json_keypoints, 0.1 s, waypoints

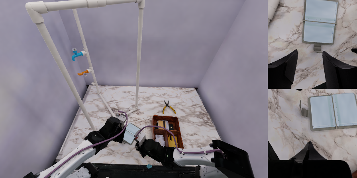R 165 49 65, 51 71 -49, 81 -58 0, 0. L 224 157 111, 60 -34 -72, -44 -90 5, 46. Camera -85 68 834, 71 0 -71, 2 -100 1
{"right": {"points": [104.8, -36.0, 123.9, 157.3, 54.7, 64.6, 173.6, 43.1, 64.7]}, "left": {"points": [151.0, 197.2, 197.7, 208.9, 126.9, 112.8, 238.1, 186.3, 109.4]}}

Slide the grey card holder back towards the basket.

{"right": {"points": [104.8, -35.5, 124.5, 157.6, 54.9, 65.0, 173.8, 43.3, 65.1]}, "left": {"points": [115.9, 210.7, 178.7, 172.6, 141.5, 92.1, 202.7, 200.2, 90.0]}}
